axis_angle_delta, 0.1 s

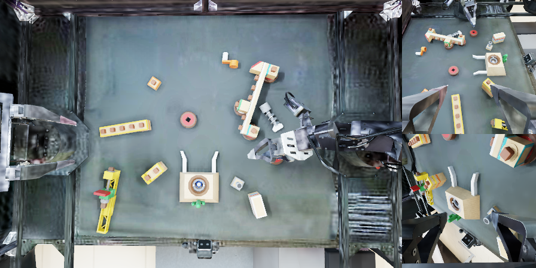R -29 -143 144, -20 70 -69, -6 -71 -70, 60. L 0 252 307, -1 -78 -62, -100 2 0, 60. Camera -1 1 700, 4 2 -100, 1 -100 -2

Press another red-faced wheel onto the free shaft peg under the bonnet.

right position: 0.3 -3.1 -4.4; rotation: -0.76 0.56 -0.32 20.0; gripper: 6.1
left position: 0.0 0.0 0.0; gripper: 6.0
